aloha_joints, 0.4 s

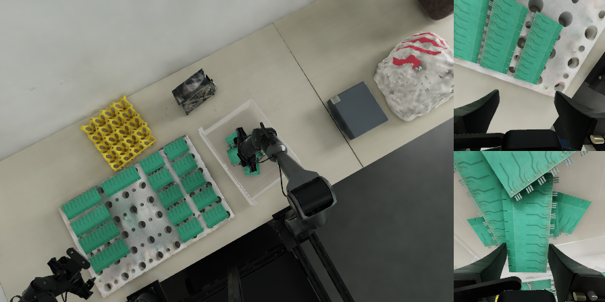R joints -1 102 -53 26 46 80, 302 -239 61, 5 31 -95, -98 20 1, 60. L joints 30 84 -49 0 61 97, 203 407 128, -1 -1 -100, -92 -38 1, 82. Camera 194 -121 1111, 13 -8 -99, -48 -88 0
[0.517, 1.459, -0.852, -0.008, 1.069, 1.697, 0.83, -0.025, 1.773, -0.919, 0.462, 0.804, 1.405, 0.60]

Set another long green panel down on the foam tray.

[0.517, 1.459, -0.852, -0.008, 1.069, 1.697, 0.83, 0.085, 1.688, -0.954, 0.479, 0.904, 1.467, 0.50]
